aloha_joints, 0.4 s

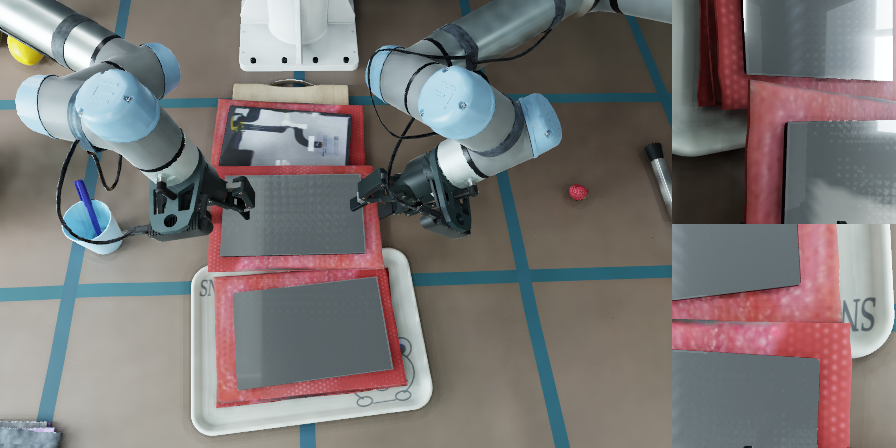R joints 39 -56 87 -69 122 66, 498 -128 68, 0 25 -97, -1 -97 -25, 66. L joints -40 -138 -77 41 -231 93, 497 109 77, -1 -64 -77, 1 -77 64, 61. Camera 850 2 799, -41 7 -91, 6 100 5
[-0.706, -2.408, -1.351, 0.714, -4.024, 1.616, 0.69, 0.682, -0.983, 1.518, -1.203, 2.125, 1.160, 0.75]

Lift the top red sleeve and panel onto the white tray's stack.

[-0.749, -2.456, -1.254, 0.656, -3.992, 1.614, 0.68, 0.726, -0.916, 1.417, -1.179, 2.164, 1.118, 0.75]
